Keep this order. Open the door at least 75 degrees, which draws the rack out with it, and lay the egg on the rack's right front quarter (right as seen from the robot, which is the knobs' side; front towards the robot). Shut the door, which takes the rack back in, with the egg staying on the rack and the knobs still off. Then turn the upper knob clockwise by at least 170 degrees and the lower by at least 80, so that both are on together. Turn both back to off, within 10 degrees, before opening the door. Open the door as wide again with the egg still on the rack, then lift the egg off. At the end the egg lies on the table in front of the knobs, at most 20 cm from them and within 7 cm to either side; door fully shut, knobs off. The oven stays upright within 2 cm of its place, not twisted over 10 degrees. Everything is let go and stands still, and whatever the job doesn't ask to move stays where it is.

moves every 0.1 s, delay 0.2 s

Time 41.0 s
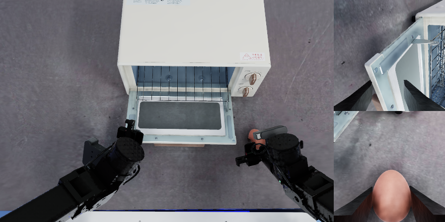C569 R558707310483572567597501523042 L479690307520570568522429567039

R500501500500500500521 L503455534505499499506
L503464532
R500500498 L503470534
R501499496 L503472536
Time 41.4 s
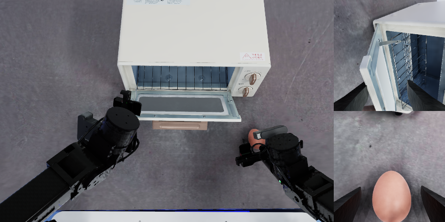C569 R558707310483572567597501523070 L480673319519566573518425563047

R502493489 L503477537
R503488482 L503482536
R505483477 L504488533
R508481475497501499500 L504492530
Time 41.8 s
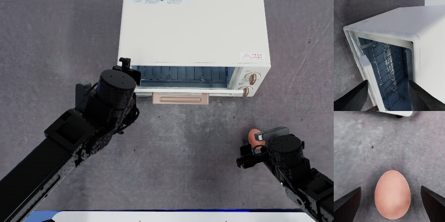C569 R557704308482571568597502524070 L480663332519565573517424563048

R509474478499501499518 L503497523
R510470481501502499518 L503499518
R511463484504502500511 L503500514
R512459485507502501500 L503501512
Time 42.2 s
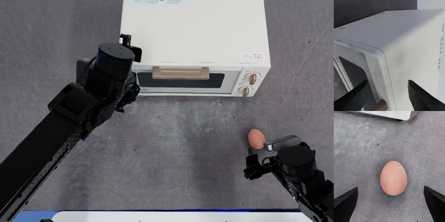C569 R559694301481570569597502525081 L480660343519565574517424563048

R511465488507501501500 L503501508
R509474491505501500500 L503500506
R505487495 L503499504502501499540
R503495498 L503499502503501499540
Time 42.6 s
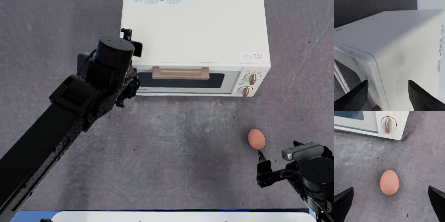C569 R562680296479563575597503524087 L480661345519566572518425564048

R502499499 L501498489504501499527
R502499500 L500494478507501498508
R502499500 L500489469510501497500
R502498500 L499488466511500496500
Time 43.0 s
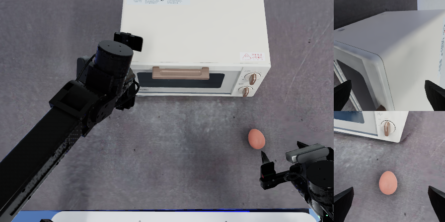C569 R563678296480562576597502524087 L480661342520564574518423562087

R502498500 L498488466511500496500
R501498500 L498488467510500496500
L499490476508500497500
R501498500 L499492483506499497500
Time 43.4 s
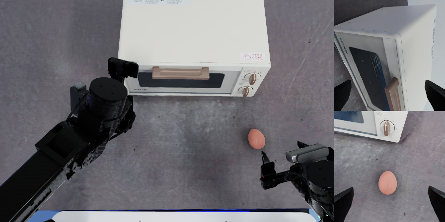C569 R563678296480562576597502524087 L479658328523554581516416552087

R502499500 L501495493504500498500
R502498500 L501497498
R501498500 L502497501
L502497501
